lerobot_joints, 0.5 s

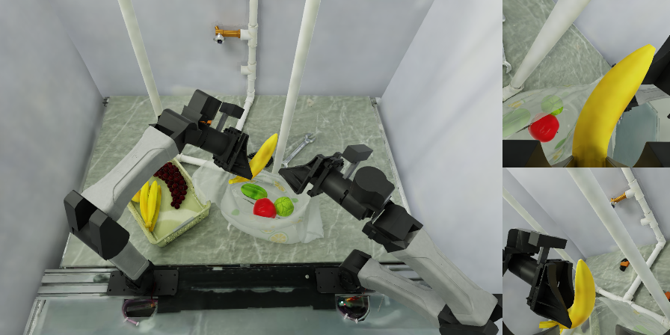R joints 43 38 50 -19 3 37, 190 -102 324, 76 64 -12, 46 -66 -60, 66. L joints -35 92 95 -57 46 -5, 214 8 273, -7 -82 -56, -68 -37 63, 30. Camera -177 18 953, 52 -3 -86, -2 -100 3
{"right_j1.pos": 43.4, "right_j2.pos": 38.4, "right_j3.pos": 50.2, "right_j4.pos": -18.7, "right_j5.pos": 3.3, "right_j6.pos": 37.2, "right_grip.pos": 89, "left_j1.pos": -34.6, "left_j2.pos": 91.8, "left_j3.pos": 94.9, "left_j4.pos": -57.0, "left_j5.pos": 45.8, "left_j6.pos": -5.0, "left_grip.pos": 40}

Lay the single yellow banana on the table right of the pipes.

{"right_j1.pos": 39.6, "right_j2.pos": 45.9, "right_j3.pos": 45.1, "right_j4.pos": 1.5, "right_j5.pos": -2.9, "right_j6.pos": 37.0, "right_grip.pos": 89, "left_j1.pos": -34.7, "left_j2.pos": 91.8, "left_j3.pos": 95.1, "left_j4.pos": -56.9, "left_j5.pos": 45.8, "left_j6.pos": -5.3, "left_grip.pos": 26}
